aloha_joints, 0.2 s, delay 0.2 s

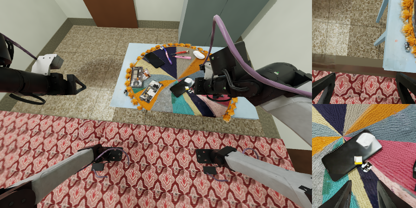R joints 26 80 75 -55 8 21, 322 -182 94, 51 9 -85, 6 -100 -7, 36. L joints 14 75 90 -80 6 10, 272 356 163, 44 -1 -90, 3 -100 2, 86. Camera 88 7 459, 36 3 -93, 2 -100 -2
[0.236, 1.304, 1.573, -1.392, 0.111, 0.176, 0.96, 0.449, 1.397, 1.308, -0.952, 0.144, 0.369, 0.40]

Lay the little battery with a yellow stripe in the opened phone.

[0.236, 1.304, 1.573, -1.392, 0.111, 0.176, 0.96, 0.481, 1.361, 1.286, -0.875, 0.150, 0.351, 0.40]
